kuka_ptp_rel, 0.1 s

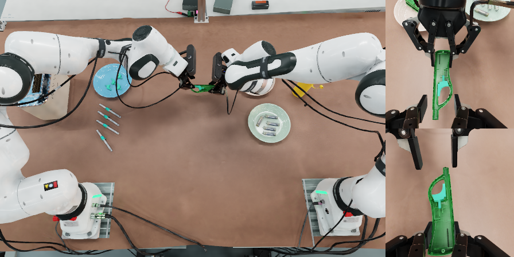R joints 18 37 26 -113 34 167 -80, 496 -34 80, 5 53 -85, 100 -10 0, 37. L joints 18 47 -58 -113 32 151 37, 496 56 135, -1 -45 -89, -100 2 0, 46. Camera -40 44 1050, 33 1 -95, -2 -100 -2

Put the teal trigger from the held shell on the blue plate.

R: GRIP(0.5)
L: PTP_REL {A1 -0.05, A2 -0.11, A3 0.09, A4 -0.08, A5 -0.19, A6 0.10, A7 0.12}
L: GRIP(46.2)
